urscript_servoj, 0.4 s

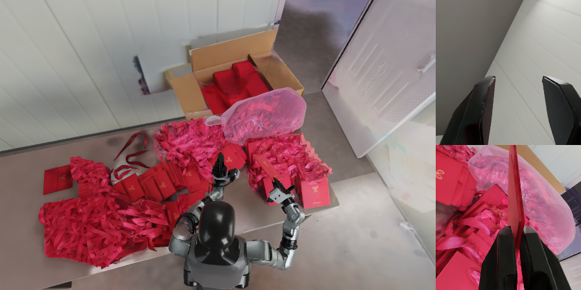R joints -11 -35 -36 -34 2 18 57, 304 -222 205, 88 43 -19, 44 -61 66, 4. L joints -60 4 -43 33 48 37 72, 369 27 259, 46 6 88, 88 -16 -45, 35. Camera -105 12 1186, 50 3 -87, 9 -100 2
servoj([-0.1981, -0.6194, -0.6252, -0.5857, 0.0305, 0.3159, 1.0021]) # right
rq_move(244) # right
servoj([-1.0438, 0.0747, -0.7488, 0.5829, 0.8409, 0.6478, 1.2520]) # left
rq_move(146) # left

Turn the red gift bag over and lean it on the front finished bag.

servoj([0.0445, -0.5197, -0.6411, -0.5436, -0.2672, -0.1184, 0.8441]) # right
rq_move(255) # right
